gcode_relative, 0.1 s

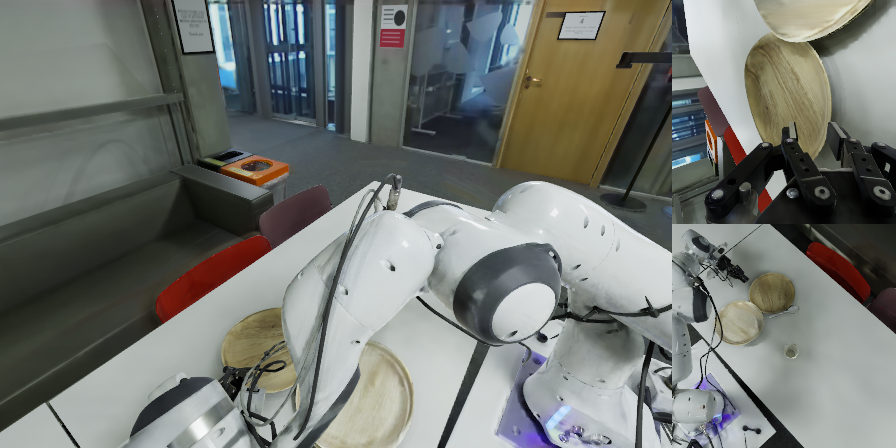R 523 383 79, 32 -75 -58, -23 53 -82, 36. Camera 131 587 717, 53 -67 -52, -79 -62 1

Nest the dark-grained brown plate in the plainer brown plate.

G91 G1 X0.1 Y-0.1 Z0.3 A0.0 B0.0 C0.0 S36.1
